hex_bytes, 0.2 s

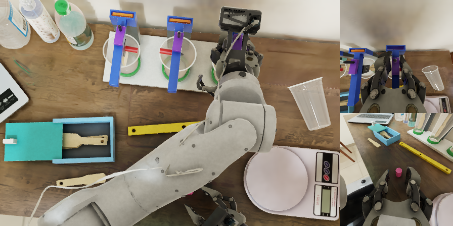R 56 950 -31, -71 32 63, 65 -2 76, 45. L 134 818 286, 9 59 80, 99 0 -11, 19. Camera 1007, 0 99 16, 100 0 0

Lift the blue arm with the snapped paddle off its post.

800800800800800800A1781B8087EF800800800FFF
